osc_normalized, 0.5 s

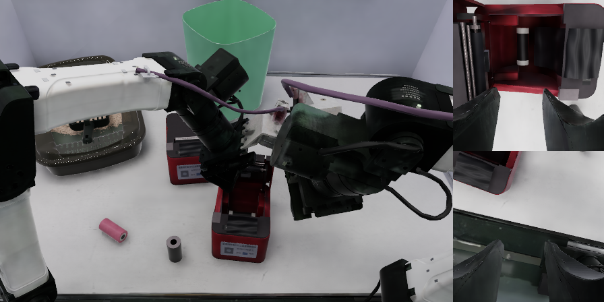R 97 -136 232, 56 12 -82, 23 -97 2, 40. L 221 -25 147, -6 -54 -84, -99 11 1, 38. Camera -243 3 699, 69 -2 -72, -1 -100 2

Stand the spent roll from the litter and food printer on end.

[0.000, 0.000, 0.000, -0.001, -0.003, 0.004, 0.09, -0.001, -0.076, -0.309, 0.309, -0.029, -0.015, 0.16]
